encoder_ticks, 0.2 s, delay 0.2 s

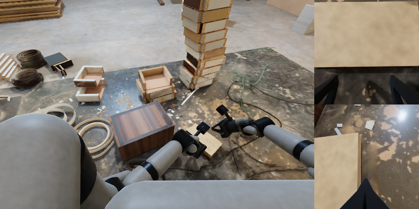R joints -14 40 -28 -73 25 17 -38, 529 -227 71, 39 56 -73, 65 -73 -21, 0. L joints 2 3 -45 -87 -6 51 -6, 442 -118 59, 36 -41 -84, -75 -66 0, 68. Torso joints 23. Base. Camera 65 61 740, 69 0 -72, 0 -100 -1
1892,2504,1729,1217,2335,2244,1618,0,2072,2081,1536,1055,1982,2624,1979,68,23,0,0,2048

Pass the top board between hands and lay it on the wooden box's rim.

1893,2482,1735,1251,2312,2226,1607,0,2073,2078,1538,1055,1982,2624,1979,70,23,0,0,2048
